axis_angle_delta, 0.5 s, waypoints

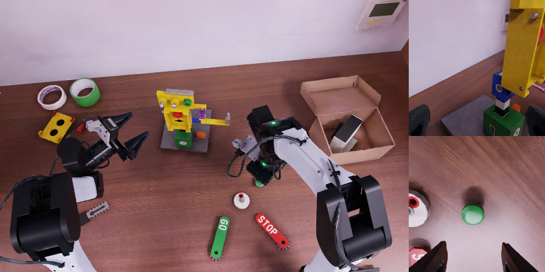R 302 -178 81, -1 0 -100, 64 -77 0, 44. L 446 162 172, 58 -81 3, -81 -58 0, 76. Camera -1 1 919, 47 -3 -88, -9 -100 -2

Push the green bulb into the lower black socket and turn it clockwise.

right position: -0.4 0.6 -5.5; rotation: -0.73 -0.33 0.59 0.4; gripper: 4.4
left position: 0.0 0.0 0.0; rotation: 0.94 0.22 0.27 0.1; gripper: 7.7
